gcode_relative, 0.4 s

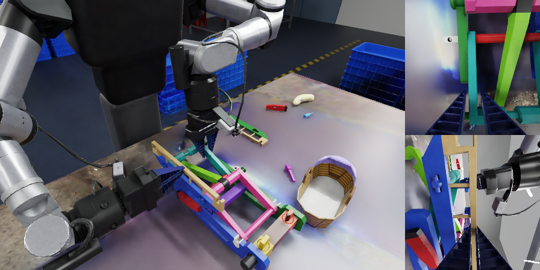R 363 -92 127, -4 100 -1, 2 1 100, 9. L 313 37 75, 19 0 -98, 4 -100 1, 26. Camera 720 -321 550, -61 51 -60, 64 77 0

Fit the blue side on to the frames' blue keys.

T1 G91 G1 X0.0 Y0.0 Z0.0 A0.0 B0.0 C0.0 S0.0
T2 G91 G1 X-7.7 Y1.0 Z36.8 A0.2 B0.0 C0.0 S27.4
